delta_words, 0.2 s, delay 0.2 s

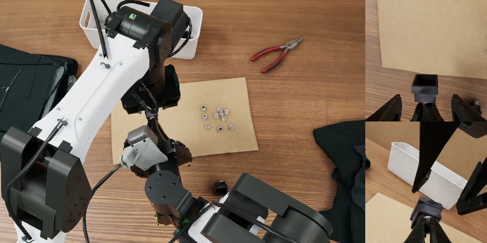R -71 778 353, -22 8 97, 87 -43 23, 7. L -75 752 380, -4 100 3, 98 3 21, 45. Camera 910, -2 91 42, 100 2 0

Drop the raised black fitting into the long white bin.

R right 0 tipaway 0 close 7 L left 1 down 9 away 1 tipaway 0 close 1
